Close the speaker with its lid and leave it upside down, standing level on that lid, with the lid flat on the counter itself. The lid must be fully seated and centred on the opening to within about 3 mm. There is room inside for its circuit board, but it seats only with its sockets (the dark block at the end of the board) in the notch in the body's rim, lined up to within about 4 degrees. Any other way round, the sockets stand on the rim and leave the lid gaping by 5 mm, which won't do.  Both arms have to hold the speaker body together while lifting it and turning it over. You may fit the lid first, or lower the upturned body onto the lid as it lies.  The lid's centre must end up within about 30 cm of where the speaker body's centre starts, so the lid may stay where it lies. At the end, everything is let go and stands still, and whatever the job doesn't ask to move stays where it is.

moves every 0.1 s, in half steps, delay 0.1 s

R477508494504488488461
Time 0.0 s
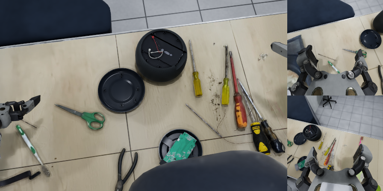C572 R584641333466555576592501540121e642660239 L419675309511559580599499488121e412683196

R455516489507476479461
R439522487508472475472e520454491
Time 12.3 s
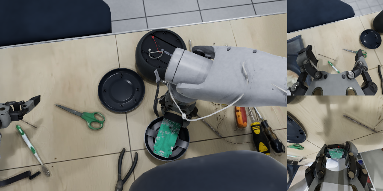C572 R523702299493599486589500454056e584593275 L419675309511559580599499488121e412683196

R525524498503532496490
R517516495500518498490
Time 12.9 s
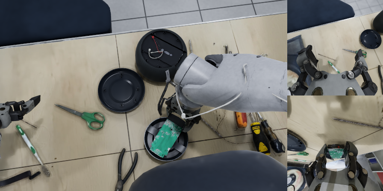C572 R526708298492599488583500444056e579591273 L419675309511559580599499488121e412683196

R500510502
R498510500
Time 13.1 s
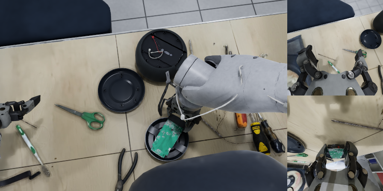C572 R526709298492599488583499444056e578591273 L419675309511559580599499488121e412683196

R498512500e478496497
R498514500e472496496
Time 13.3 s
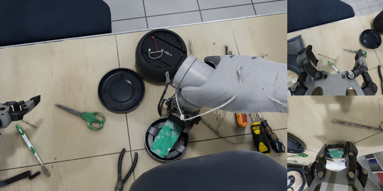C572 R526710298492599487583500444056e576591273 L419675309511559580599499488121e412683196

R500512500
R500506502
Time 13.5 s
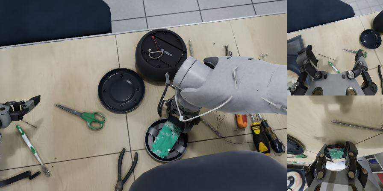C572 R526711299492599488583499444056e575590273 L419675309511559580599499488121e412683196

hold
hold
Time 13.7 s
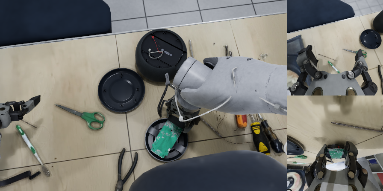C572 R526711299492599488583499444056e575591273 L419675309511559580599499488121e412683196

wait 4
R498490500500500500540 L509504505500500502500
R500482500500500500540 L517506509501500504500
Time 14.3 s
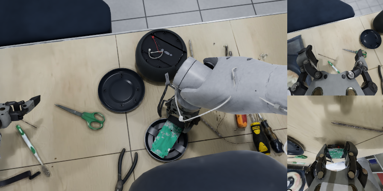C572 R526711298492599488583499444062e575590273 L419675309510560580599500488121e412683196

R499474504500500500540 L530510515501502506500e477478492
R501472504500500500539 L535514520501504508500e471472493
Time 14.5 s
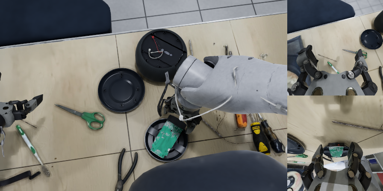C572 R526709299492599487583499444095e575589272 L421676311509559580599501488121e410681196

R502472510504496501525e491476480 L543522521500506510500
R502472514506492501513e489474478 L549522526503506509500
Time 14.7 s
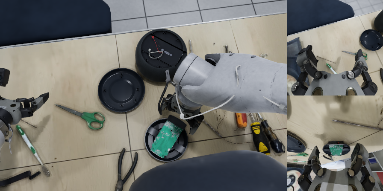C572 R526706299491599488583500445118e575587270 L425678313508559580599505487121e409680196

R507476517516482502500 L551520526503508507500
R505482519521472507500 L549518524501510504500e493492517
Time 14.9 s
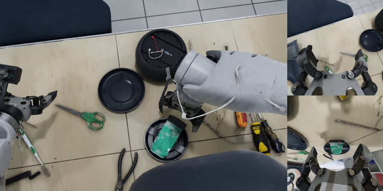C572 R527703302491599494588505453119e576585268 L431680316509558581598508483121e408679198

R506484515521470509500 L547518525501510504500e493492517
R503486517521470509500 L545520525503510505500
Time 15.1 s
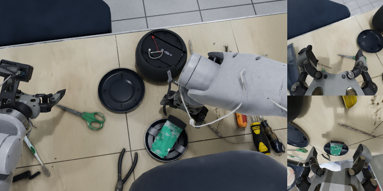C572 R527702304489599499592510461119e578584267 L434682318510558581598510481121e408679200

R505488519521470509500 L549520526504510503500
R507490521519470509500 L553520526504512503500
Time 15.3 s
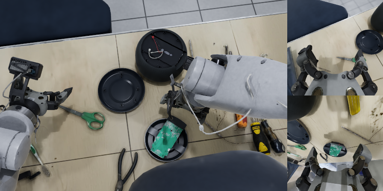C572 R527701306484598507596517476119e581582266 L440684321513557581597511477121e409680202

R510492526519470509500 L554518529504514503500
R510494530521470507500 L554518529504516501500
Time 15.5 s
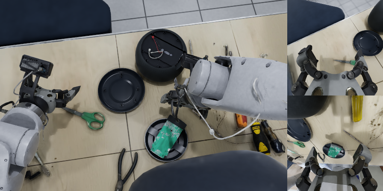C572 R528700309480597512597521489119e583582265 L445686324517556581595513472121e410681205

R510496530521470507500 L554518529504516501500
R509498532519470509500e534508503 L554518529504516501500
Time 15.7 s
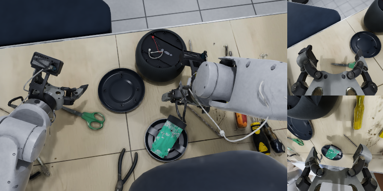C572 R528700311477596516597524499119e585582265 L449687326520555581594513468121e411682207

R513498534519470509500e538512506 L556516529504518499500
R511500536519470509500 L556516529504520499500
